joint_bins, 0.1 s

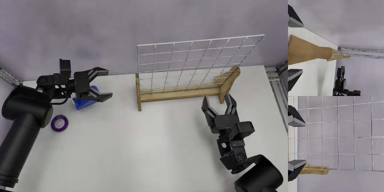R joints 31 -32 14 -119 -20 -12 -26, 390 -247 154, 100 0 -6, 0 -100 -1, 70. L joints -31 40 -37 -76 33 0 -66, 486 119 157, 9 -96 -28, -99 -11 4, 85. Camera 161 35 816, 37 -4 -93, -12 -99 0

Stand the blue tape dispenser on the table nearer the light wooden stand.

131 126 125 129 125 127 130 168 127 136 127 119 125 140 132 202
